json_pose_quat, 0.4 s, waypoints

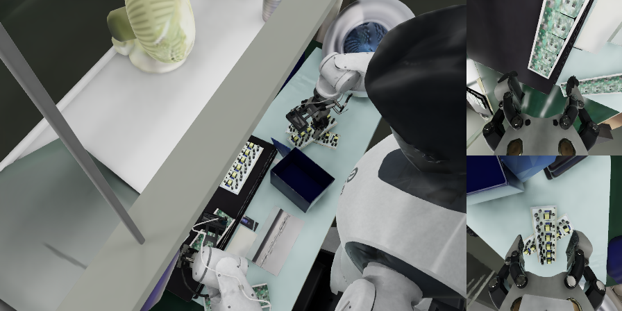R 307 -326 76, 14 25 -96, 89 -45 2, 88. L 376 228 118, 37 -14 -92, -91 -27 -32, 89. Camera 169 409 1187, 23 -42 -88, -87 -49 0
{"right": {"position": [0.307, -0.326, 0.076], "rotation": [0.070, -0.841, -0.521, -0.129], "gripper": 0.088}, "left": {"position": [0.376, 0.228, 0.118], "rotation": [0.060, -0.774, 0.600, -0.193], "gripper": 0.089}}

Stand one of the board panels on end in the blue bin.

{"right": {"position": [0.306, -0.325, 0.069], "rotation": [0.069, -0.829, -0.544, -0.109]}, "left": {"position": [0.296, 0.210, 0.084], "rotation": [0.107, -0.607, 0.781, -0.101], "gripper": 0.088}}
